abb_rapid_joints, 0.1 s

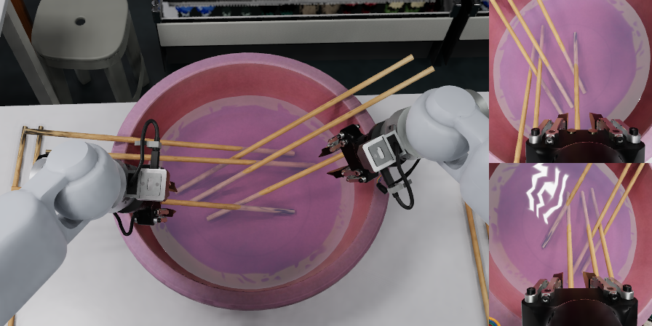R joints 27 52 -65 69 11 0 -55, 660 -123 160, 30 36 -88, 81 39 44, 31. L joints -32 -45 72 -83 -23 22 51, 609 144 157, 28 -27 -92, -94 12 -32, 32. Camera 167 54 1150, 45 -3 -89, -7 -100 0
T_ROB_R: MoveAbsJ [27.1,52.0,-64.7,68.9,10.7,0.3,-55.5], vmax, fine, tool0;
T_ROB_R: g_MoveTo 30.7;
T_ROB_L: MoveAbsJ [-32.3,-44.9,72.4,-82.9,-22.9,22.0,51.0], vmax, fine, tool0;
T_ROB_L: g_MoveTo 32.2;

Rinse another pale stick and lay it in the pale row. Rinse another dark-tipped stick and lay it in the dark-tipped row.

T_ROB_R: MoveAbsJ [25.5,53.9,-65.2,65.9,10.2,1.7,-53.9], vmax, fine, tool0;
T_ROB_R: g_MoveTo 32.1;
T_ROB_L: MoveAbsJ [-30.5,-46.1,72.8,-80.5,-22.7,20.5,49.6], vmax, fine, tool0;
T_ROB_L: g_MoveTo 32.4;
